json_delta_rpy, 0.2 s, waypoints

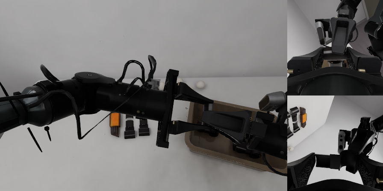R 199 -103 298, 49 85 -18, -38 39 84, 79. L 194 -79 328, -11 -98 -19, -86 19 -48, 42. Camera 17 31 586, 66 1 -75, 0 -100 -2

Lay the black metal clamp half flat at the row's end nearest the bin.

{"right": {"rotation": {"roll": 0.3, "pitch": 0.1, "yaw": 0.4}, "grip": 0.99}, "left": {"position": {"x": 0.2, "y": -0.4, "z": 0.5}, "rotation": {"roll": -0.3, "pitch": 0.1, "yaw": -0.3}, "grip": 0.35}}
